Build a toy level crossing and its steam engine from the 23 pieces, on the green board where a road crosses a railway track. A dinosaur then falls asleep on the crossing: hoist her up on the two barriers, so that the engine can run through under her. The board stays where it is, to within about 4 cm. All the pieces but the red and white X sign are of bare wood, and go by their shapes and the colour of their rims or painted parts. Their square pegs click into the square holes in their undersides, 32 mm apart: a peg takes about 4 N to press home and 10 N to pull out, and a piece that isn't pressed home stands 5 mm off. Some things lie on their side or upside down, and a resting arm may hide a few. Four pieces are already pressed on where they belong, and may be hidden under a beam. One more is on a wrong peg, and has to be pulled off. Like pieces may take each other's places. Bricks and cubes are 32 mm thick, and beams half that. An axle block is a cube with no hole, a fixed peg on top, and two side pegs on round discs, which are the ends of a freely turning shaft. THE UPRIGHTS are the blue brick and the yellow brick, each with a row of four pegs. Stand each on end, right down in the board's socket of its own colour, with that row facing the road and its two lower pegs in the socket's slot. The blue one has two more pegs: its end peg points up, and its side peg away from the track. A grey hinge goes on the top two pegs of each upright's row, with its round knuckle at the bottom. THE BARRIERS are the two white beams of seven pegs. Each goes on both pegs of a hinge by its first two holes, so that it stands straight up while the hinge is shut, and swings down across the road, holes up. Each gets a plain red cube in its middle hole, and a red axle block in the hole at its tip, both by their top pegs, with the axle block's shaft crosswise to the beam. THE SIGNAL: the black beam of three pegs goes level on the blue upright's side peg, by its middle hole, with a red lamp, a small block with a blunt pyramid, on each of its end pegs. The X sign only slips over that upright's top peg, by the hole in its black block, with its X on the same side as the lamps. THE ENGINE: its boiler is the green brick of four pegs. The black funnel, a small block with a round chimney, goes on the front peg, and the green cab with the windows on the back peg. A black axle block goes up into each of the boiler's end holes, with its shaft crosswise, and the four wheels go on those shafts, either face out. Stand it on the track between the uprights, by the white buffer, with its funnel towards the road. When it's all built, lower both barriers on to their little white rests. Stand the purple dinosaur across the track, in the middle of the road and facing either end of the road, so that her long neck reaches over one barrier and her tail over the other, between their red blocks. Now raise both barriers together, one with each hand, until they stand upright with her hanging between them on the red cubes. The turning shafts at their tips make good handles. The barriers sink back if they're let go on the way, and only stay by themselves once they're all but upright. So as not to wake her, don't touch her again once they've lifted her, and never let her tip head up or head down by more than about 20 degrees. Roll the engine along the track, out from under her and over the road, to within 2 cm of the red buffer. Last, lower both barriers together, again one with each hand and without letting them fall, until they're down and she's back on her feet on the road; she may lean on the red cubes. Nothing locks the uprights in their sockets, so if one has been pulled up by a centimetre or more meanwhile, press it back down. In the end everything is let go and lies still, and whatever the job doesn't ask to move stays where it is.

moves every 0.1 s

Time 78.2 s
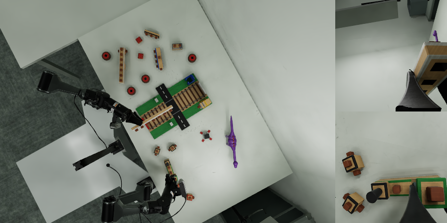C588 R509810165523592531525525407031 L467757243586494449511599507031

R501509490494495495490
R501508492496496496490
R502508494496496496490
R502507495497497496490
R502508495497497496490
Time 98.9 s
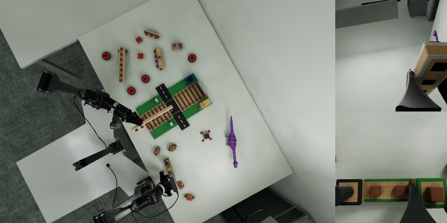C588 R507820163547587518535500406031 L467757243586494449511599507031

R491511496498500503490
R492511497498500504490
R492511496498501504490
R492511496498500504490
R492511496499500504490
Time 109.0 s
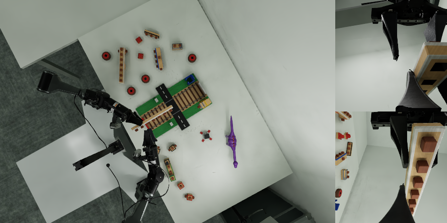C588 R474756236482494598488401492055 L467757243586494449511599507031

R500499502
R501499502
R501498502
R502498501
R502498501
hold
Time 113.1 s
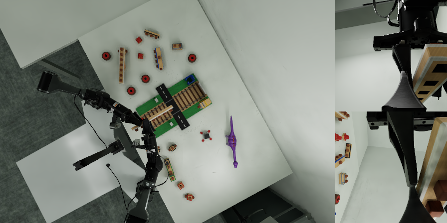C588 R472757250482495598488401493031 L467756243585493448513599508047

hold
L501503501
L501503501
L491503506
L481504511
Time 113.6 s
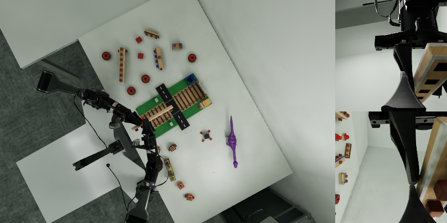C588 R472757250482495598488401493031 L466756244585493448513599507047

L480504512
L485506510500500501500
L493499511498498498500
L497493513496496496500
L499483517494494493500
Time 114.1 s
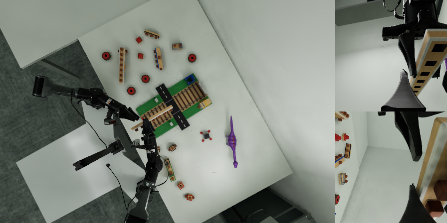C588 R472757250482495598488401493031 L461753250587489452516598506047

L500478521492492491500
L500473529491489489500
L500468535490487487500
L499471539489486488500
L498474540489486490500
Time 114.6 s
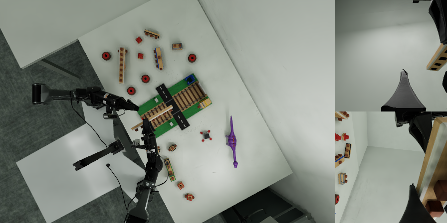C588 R472757250482495598488401493031 L461743263591471470530596499047

L498480532491489492500
L501488534490488496500
L503492538490485499500
L503494533491487500500
L506503535491486504500
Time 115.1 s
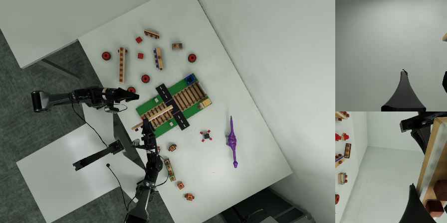C588 R472757250482495598488401493031 L462739276593466490534594493047

L508511539490485507500
L507511531493488507500
L509517530492488510500
L511524531490488512500
L509521525491491510500
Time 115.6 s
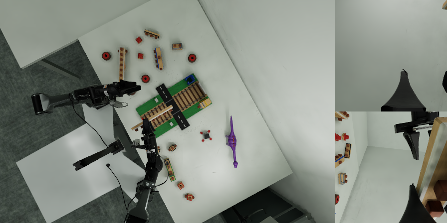C588 R472757250482495598488401493031 L464743288596475510526596487047

L509528524490491513500
L510533524489491515500
L510541523487491519500
L509546520486492520500
L507549514486494521500
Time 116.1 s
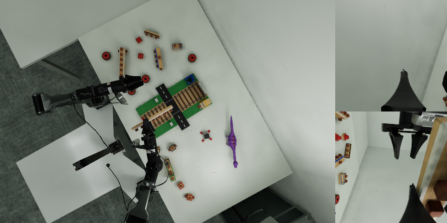C588 R472757249482495598488401493031 L467756296597499523507596474047

L506550510485496521500
L503551507485496521500
L501551505485496520500
L497551504484495520500
L494551504484495520500
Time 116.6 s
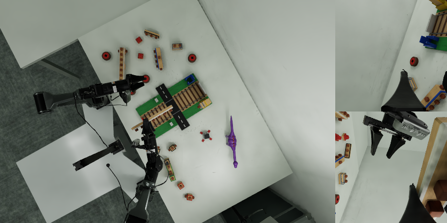C588 R472757249482495598488401493031 L467775299592529526485588456047

L495538503489496515500
L492538504489495515500
L490540506489494515500
L491534505490495513500
L489533506491494512500
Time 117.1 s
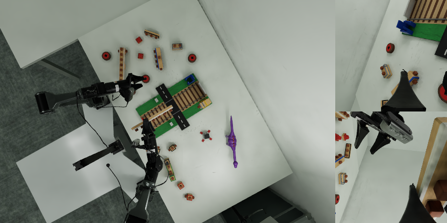C588 R472757249482495598488401493031 L464786300584548526474578443047

L488532507493494512500
L487531507494494512500
L488529506494495511500
L491523504496497508500
L492520505497497507500
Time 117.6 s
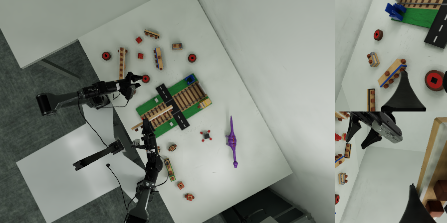C588 R472757249482495598488401493031 L460794303577558528470571436047

L493518504497497506500
L492517505497497506500
L492517504497497505500
L492517504498497505500
L492517504498497505500
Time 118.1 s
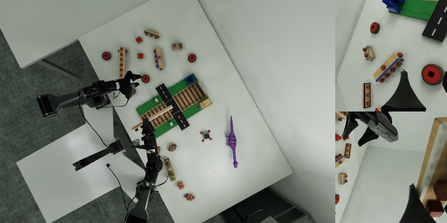C588 R472757249482495598488401493031 L458797304574561530471569433047

L494514504498497505500
L495512502498498504500
L497510501499499504500
L497509500499500503500
L497509500499500503500
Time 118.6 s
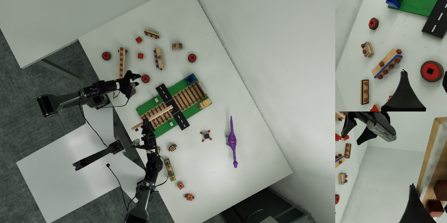C588 R472757249482495598488401493031 L458798305572562531471568433047

L497509500499500503500
L498508500
L498505500
L499503500
hold
